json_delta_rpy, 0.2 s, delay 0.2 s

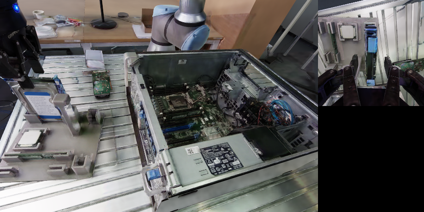R 441 321 165, 0 -1 -100, -19 -98 1, 52. Camera 267 689 418, -28 -63 -72, -95 28 12

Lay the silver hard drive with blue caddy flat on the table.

{"arm": {"position": {"x": 0.6, "y": 0.0, "z": -3.0}, "rotation": {"roll": 0.2, "pitch": 0.0, "yaw": 0.0}, "grip": 0.14}}
